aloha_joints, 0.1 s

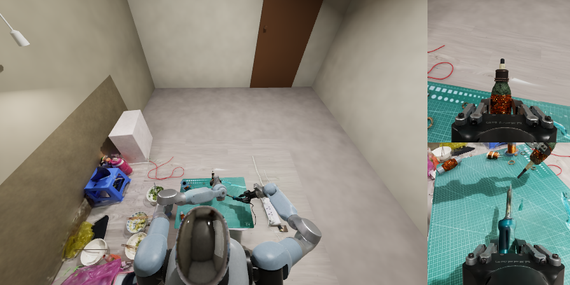R joints -23 42 -27 65 26 -3 -59, 476 -200 87, 8 70 -71, 96 -23 -12, 29. L joints -3 -81 67 -70 -108 -7 -70, 628 -1 124, 69 16 -71, 21 -98 -1, 37. Camera -53 -36 1360, 67 3 -75, 2 -100 -2
[-0.048, -1.413, 1.171, -1.222, -1.892, -0.130, -1.216, 0.35, -0.394, 0.726, -0.467, 1.138, 0.446, -0.056, -1.031, 0.28]

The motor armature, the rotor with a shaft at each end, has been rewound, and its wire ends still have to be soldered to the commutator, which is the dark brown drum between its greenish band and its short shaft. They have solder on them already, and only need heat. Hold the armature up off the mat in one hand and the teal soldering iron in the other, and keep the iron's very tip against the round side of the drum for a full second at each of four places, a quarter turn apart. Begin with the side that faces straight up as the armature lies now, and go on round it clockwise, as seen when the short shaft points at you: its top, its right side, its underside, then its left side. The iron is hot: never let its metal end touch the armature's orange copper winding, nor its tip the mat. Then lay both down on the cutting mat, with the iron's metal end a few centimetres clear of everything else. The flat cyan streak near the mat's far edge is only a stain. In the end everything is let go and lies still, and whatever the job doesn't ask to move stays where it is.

[-0.079, -1.415, 1.256, -1.229, -1.808, -0.079, -1.203, 0.00, -0.426, 0.704, -0.438, 1.190, 0.499, -0.144, -0.971, 0.00]
